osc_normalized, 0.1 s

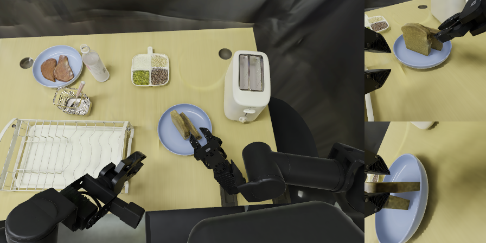R 366 7 85, 70 21 -69, -49 83 -25, 30. L 276 198 156, 52 -42 -74, -62 41 -67, 29. Camera 154 73 844, 33 -2 -94, -6 -100 0

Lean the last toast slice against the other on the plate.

[-0.012, -0.008, 0.016, -0.002, -0.004, -0.002, 0.42, 0.000, 0.000, 0.000, 0.000, 0.000, 0.000, 0.45]
